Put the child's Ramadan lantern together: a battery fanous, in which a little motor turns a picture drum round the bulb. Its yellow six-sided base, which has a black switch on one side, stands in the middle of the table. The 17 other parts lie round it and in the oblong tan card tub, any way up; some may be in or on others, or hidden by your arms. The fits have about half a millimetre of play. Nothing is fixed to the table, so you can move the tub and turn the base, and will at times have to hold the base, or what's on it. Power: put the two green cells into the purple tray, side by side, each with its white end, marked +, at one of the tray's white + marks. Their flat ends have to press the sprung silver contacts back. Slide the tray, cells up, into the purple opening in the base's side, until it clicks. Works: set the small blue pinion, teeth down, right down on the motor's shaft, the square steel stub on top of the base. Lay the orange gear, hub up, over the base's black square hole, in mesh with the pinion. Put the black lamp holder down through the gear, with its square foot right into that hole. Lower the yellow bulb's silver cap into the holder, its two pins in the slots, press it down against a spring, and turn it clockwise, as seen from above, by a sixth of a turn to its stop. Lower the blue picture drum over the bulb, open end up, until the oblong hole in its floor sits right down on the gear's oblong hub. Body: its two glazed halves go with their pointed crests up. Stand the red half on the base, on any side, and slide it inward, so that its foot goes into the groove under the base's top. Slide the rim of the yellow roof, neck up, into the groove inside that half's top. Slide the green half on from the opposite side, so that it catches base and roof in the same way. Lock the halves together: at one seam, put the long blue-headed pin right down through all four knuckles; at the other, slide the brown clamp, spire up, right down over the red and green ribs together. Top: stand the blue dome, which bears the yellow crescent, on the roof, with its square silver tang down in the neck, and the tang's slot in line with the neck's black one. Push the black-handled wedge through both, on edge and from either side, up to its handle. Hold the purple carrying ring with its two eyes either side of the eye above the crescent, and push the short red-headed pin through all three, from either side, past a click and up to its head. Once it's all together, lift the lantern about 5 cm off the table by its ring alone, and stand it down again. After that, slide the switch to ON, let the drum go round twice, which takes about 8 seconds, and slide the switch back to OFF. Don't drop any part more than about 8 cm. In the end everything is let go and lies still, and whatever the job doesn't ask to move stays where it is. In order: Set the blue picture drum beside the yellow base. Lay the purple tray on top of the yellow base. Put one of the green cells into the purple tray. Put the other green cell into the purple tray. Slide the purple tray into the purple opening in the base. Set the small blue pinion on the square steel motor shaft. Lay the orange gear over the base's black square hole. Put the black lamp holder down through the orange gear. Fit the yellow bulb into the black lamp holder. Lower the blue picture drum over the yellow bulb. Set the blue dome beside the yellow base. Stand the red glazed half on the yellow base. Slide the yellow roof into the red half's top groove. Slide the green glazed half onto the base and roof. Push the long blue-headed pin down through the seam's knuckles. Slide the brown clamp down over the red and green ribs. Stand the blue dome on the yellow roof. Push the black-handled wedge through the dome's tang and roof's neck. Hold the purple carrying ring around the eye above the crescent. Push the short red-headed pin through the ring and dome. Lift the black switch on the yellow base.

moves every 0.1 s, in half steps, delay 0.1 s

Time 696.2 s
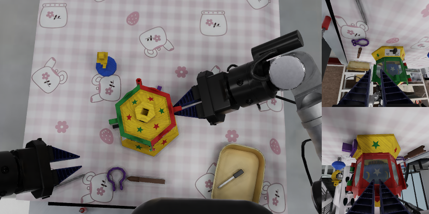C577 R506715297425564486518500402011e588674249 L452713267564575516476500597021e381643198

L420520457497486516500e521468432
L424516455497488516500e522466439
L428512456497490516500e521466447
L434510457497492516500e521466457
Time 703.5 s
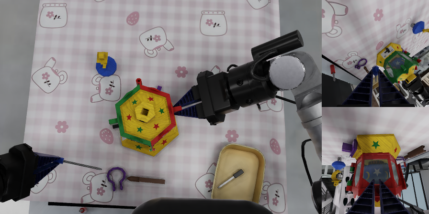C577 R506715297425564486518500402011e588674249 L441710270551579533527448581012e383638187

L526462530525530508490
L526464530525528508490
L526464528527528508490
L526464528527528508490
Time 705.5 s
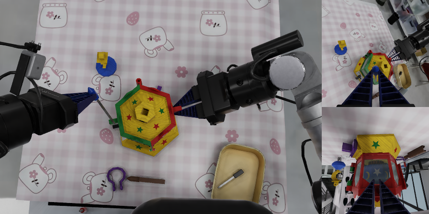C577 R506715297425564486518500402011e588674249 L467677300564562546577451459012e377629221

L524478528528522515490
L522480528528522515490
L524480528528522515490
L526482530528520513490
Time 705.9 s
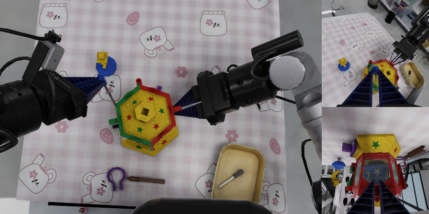C577 R506715297425564486518500402011e588674249 L472672306565559548573470438012e379626229

L527484531526520512490
L535504534519514509490
L541516535511508506490
L535516524506506503490
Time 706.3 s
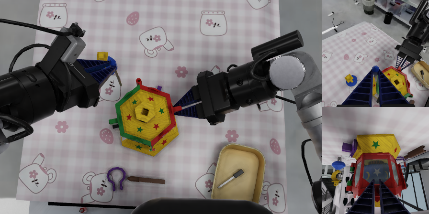C577 R506715297425564486518500402011e588674249 L478671313566556550566488426012e381632237

L525516518
L520520513
L517520511
L513514510
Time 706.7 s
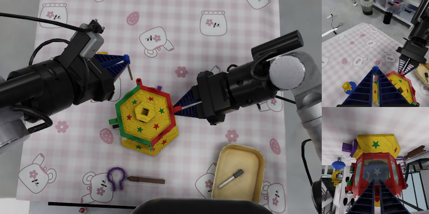C577 R506715297425564486518500402011e588674249 L484675317567556550565490425012e385640244

L509512508
L509510506
L507510505
L504504503
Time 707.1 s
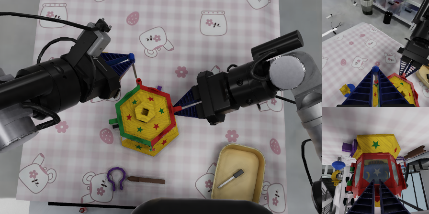C577 R506715297425564486518500402011e588674249 L486678318567556550565490425012e386643246

L502506502
L502508502
L502510500
L502508500
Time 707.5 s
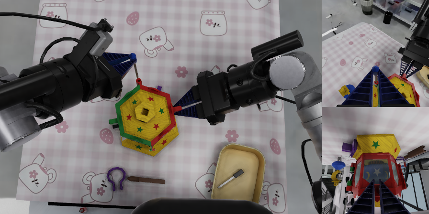C577 R506715297425564486518500402011e588674249 L486679319567556550565490425012e387644246

L502506500
hold
hold
hold
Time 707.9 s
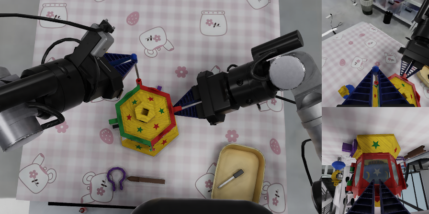C577 R506715297425564486518500402011e588674249 L487680319567556550565490425012e387645246

L498508498
L500514498
L501510496
L501508496
L500510498
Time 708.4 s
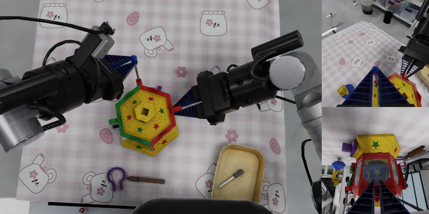C577 R506715297425564486518500402011e588674249 L486682318566556550565490425012e387646246

L503510496500502502490
L502508498
L500508500
L500510498
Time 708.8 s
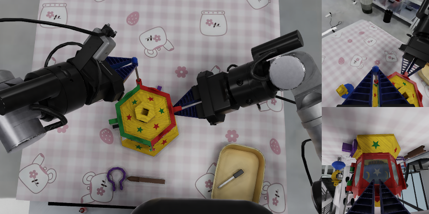C577 R506715297425564486518500402011e588674249 L487683318566556549565490425012e388647246

L500506498
hold
hold
hold
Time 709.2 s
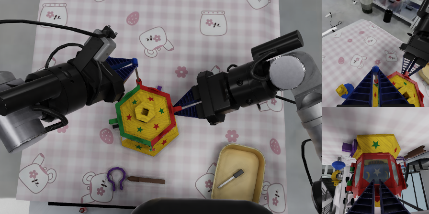C577 R506715297425564486518500402011e588674249 L487684318566556549565490425012e388648245

L500510498
L500520498
L501532496
L501536496
L499540494
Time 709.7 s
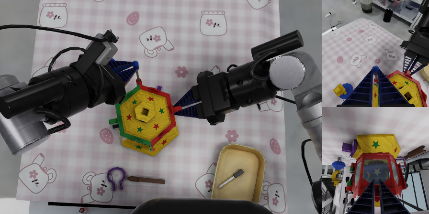C577 R506715297425564486518500402011e588674249 L487689317566556549565490424012e388650244

L499540494
L501540494
L501538496
L500524498
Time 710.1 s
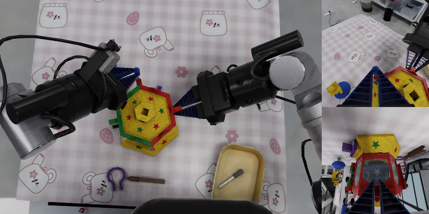C577 R506715297425564486518500402011e588674249 L487697316566556549565490424012e389654242

L498520498
L500520498
L501522496
L500516498
